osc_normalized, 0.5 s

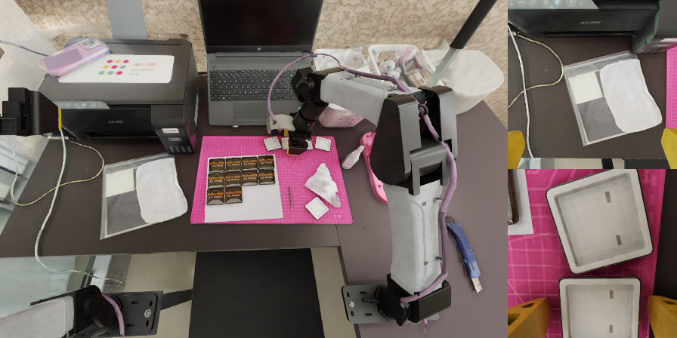R 452 -138 15, -1 25 -97, 100 2 0, 64. L 285 358 313, 47 2 -88, 2 -100 -1, 94. Camera 56 0 562, 48 -3 -88, -3 -100 2

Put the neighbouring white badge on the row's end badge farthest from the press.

[-0.003, 0.012, 0.001, 0.005, -0.005, 0.007, 0.03, 0.000, 0.000, 0.000, 0.000, 0.000, 0.000, -1.00]
